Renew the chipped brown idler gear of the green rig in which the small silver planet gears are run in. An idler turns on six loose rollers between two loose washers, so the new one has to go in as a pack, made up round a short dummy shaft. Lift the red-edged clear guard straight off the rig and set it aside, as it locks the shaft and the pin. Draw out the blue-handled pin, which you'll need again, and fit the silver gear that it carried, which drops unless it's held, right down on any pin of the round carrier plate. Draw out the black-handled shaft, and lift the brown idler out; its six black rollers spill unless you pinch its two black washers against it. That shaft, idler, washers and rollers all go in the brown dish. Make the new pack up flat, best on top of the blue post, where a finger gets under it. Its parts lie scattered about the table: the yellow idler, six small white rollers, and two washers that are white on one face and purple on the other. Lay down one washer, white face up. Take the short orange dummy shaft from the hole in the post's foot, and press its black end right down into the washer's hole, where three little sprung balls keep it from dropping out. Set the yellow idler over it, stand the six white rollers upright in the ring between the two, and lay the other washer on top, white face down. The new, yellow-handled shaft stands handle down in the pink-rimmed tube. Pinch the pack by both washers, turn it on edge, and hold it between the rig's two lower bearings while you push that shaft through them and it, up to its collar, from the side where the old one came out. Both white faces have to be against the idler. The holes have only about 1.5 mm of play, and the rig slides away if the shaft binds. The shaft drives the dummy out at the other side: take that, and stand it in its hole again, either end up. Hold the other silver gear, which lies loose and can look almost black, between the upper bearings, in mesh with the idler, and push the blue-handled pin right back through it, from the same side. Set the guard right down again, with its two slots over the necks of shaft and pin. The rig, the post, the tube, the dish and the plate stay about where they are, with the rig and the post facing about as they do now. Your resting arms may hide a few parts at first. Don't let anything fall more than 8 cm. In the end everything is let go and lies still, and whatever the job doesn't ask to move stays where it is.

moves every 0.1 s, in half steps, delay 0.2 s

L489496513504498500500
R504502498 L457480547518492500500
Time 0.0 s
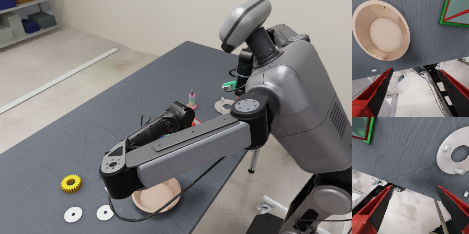C539 R574696515493599487529515595090 L508690416509599505573490568090

R504502498 L411456586537486504500
R502500498 L364424607549480511500
L342396603556480516500
L350388582552482519500
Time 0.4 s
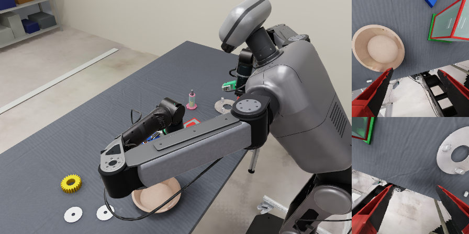C539 R574696515493599487529515595090 L495683433508596528569474568090

L392412546536486514500
L449456513515492506500
L486484497
L500496496
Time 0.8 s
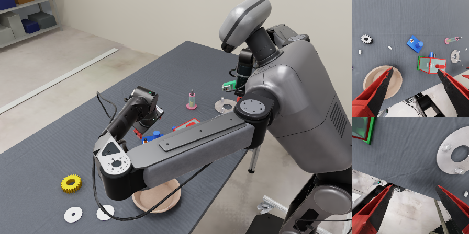C539 R574696515493599487529515595090 L474668444497586551566464565090

L500498496
L500498496
L500498496
hold
hold
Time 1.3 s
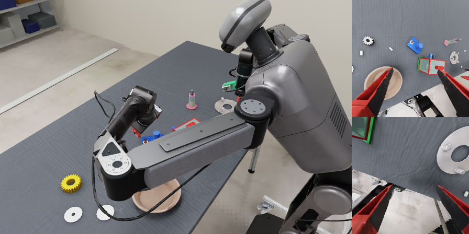C539 R574696515493599487529515595090 L473667444497586551566463566090

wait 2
R492502497500496502500
R465502494500486504500
R428504483501472508500
R392502469501460514500
